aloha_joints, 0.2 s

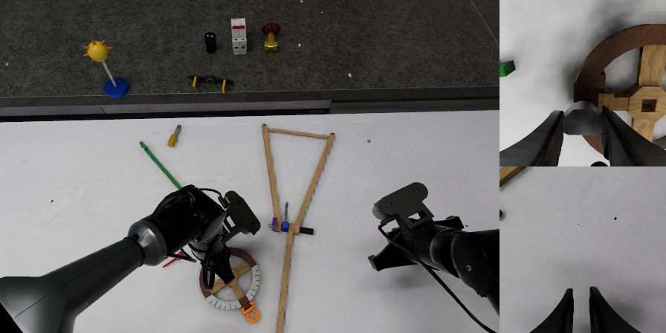R joints 6 69 -43 -2 45 -16, 259 -287 125, 42 2 -91, 36 -92 14, 8. L joints -43 113 -75 -3 56 17, 264 42 43, 3 -1 -100, -86 -51 -2, 27. Camera 91 -23 710, 48 -2 -88, -5 -100 0
[-0.752, 1.971, -1.305, -0.052, 0.969, 0.294, 0.27, 0.112, 1.210, -0.749, -0.027, 0.786, -0.288, 0.08]

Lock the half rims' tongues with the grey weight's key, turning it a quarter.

[-0.752, 1.977, -1.308, -0.052, 0.964, 0.290, 0.00, 0.112, 1.210, -0.749, -0.027, 0.786, -0.288, 0.08]
